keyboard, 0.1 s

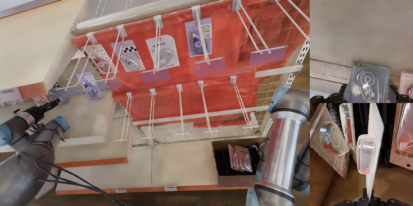R 370 1225 484, 14 85 51, -98 6 17, 3. L -727 616 586, 3 48 87, -98 17 -6, 70. Camera 1478, -21 78 60, 97 26 0

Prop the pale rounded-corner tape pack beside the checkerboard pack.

R> d7 r17 s6 k2 e2 j2 x2 L> f1
